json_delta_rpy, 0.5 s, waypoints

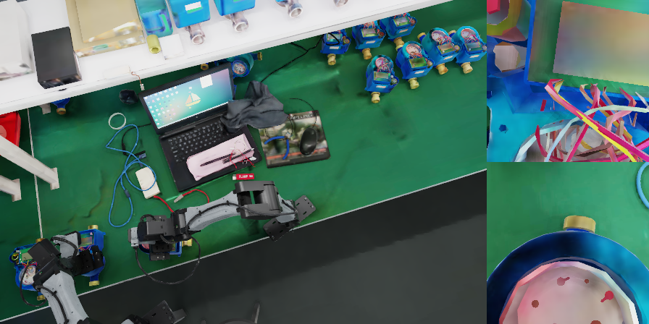R 214 127 77, 26 52 -81, 89 -45 -1, 97. L 290 330 82, 23 -10 -97, -29 -96 3, 98. Camera -89 -34 1274, 27 -20 -94, -60 -80 0

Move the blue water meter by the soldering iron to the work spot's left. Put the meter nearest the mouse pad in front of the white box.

{"right": {"position": {"x": -3.8, "y": 0.8, "z": 3.9}, "rotation": {"roll": 0.5, "pitch": -0.1, "yaw": 1.0}, "grip": 1.00}, "left": {"position": {"x": 0.5, "y": 3.7, "z": -0.5}, "rotation": {"roll": 1.1, "pitch": 0.3, "yaw": 0.7}}}
